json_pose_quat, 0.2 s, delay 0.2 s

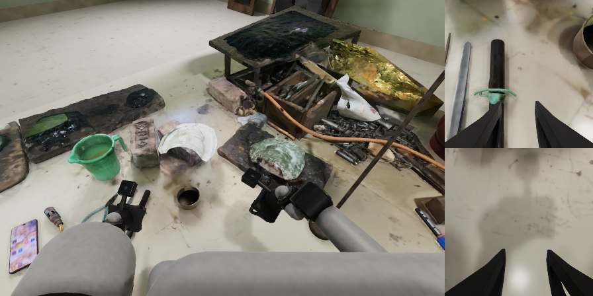R 400 -39 133, 29 41 -86, 81 -58 0, 39. L 413 337 78, 68 -11 -73, -16 -99 0, 31. Base. Camera 62 61 741, 69 1 -72, 1 -100 0
{"right": {"position": [0.400, -0.039, 0.133], "rotation": [0.121, -0.858, -0.442, -0.232], "gripper": 0.039}, "left": {"position": [0.413, 0.337, 0.078], "rotation": [0.031, 0.927, -0.075, 0.367], "gripper": 0.031}, "base": [0.000, 0.000, 0.000]}

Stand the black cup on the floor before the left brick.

{"right": {"position": [0.399, -0.039, 0.133], "rotation": [0.122, -0.858, -0.442, -0.231], "gripper": 0.040}, "left": {"position": [0.427, 0.293, 0.077], "rotation": [0.029, 0.936, -0.078, 0.342], "gripper": 0.032}}
